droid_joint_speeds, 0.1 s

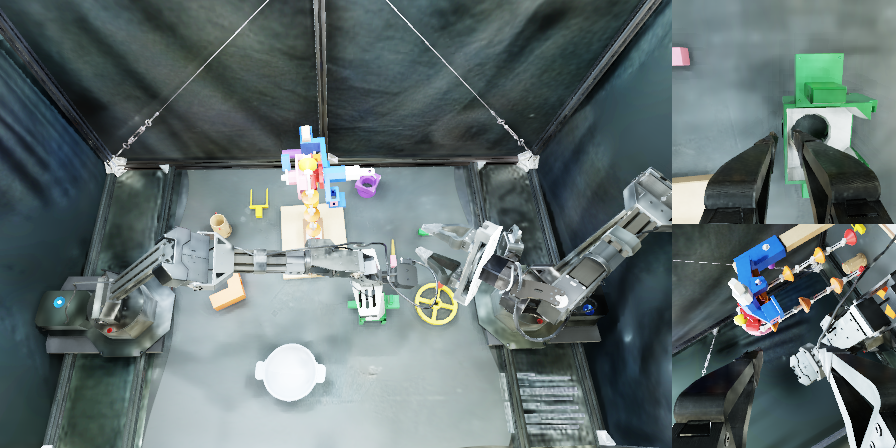R joints 37 -38 37 -75 78 -158, 32 -177 371, 61 75 -26, -48 9 -87, 42. L joints 4 43 -27 -2 60 3, 31 -113 39, -1 -25 -97, -100 0 1, 11. Camera -251 -6 1043, 43 -2 -90, -2 -100 2

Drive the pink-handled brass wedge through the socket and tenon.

[0.00, 0.00, 0.00, 0.00, 0.00, 0.00, 0.29, 0.00, -0.24, 0.02, 0.00, 0.21, -0.01, 0.81]
